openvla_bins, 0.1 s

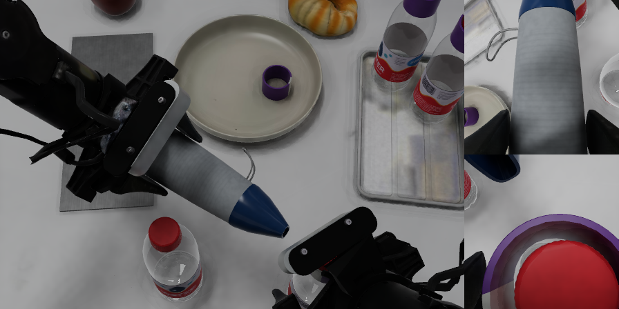R 88 123 583, -29 -5 96, 85 -48 23, 85. L -60 5 567, 54 40 73, -54 84 -6, 54. Camera 688, 0 -45 -89

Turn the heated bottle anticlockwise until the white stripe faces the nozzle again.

128 127 128 129 139 149 217 128 128 128 128 128 128 76
